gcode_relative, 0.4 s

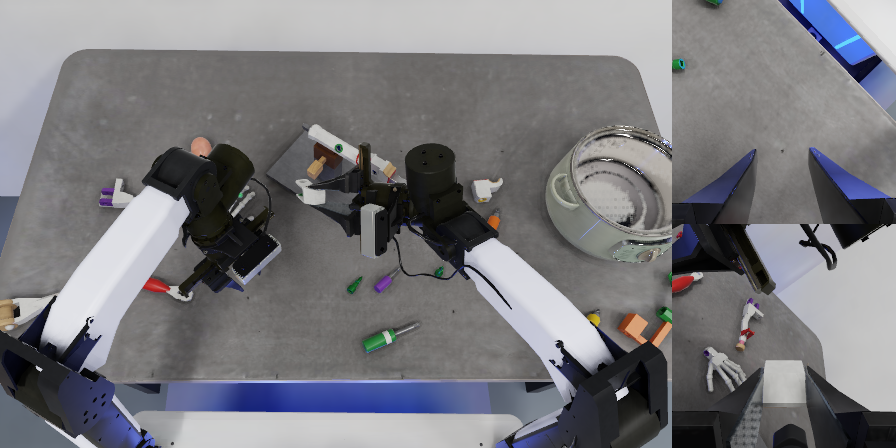R 358 22 269, 25 92 -29, 67 5 74, 24. L 255 126 197, -18 -23 -96, -73 69 -3, 32. Camera -1 4 928, 43 -2 -90, 0 -100 2

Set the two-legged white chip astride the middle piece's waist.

T1 G91 G1 X56.5 Y-41.3 Z0.0 A-6.8 B21.1 C-19.7 S0.0
T2 G91 G1 X0.0 Y0.0 Z0.0 A0.0 B0.0 C0.0 S32.5
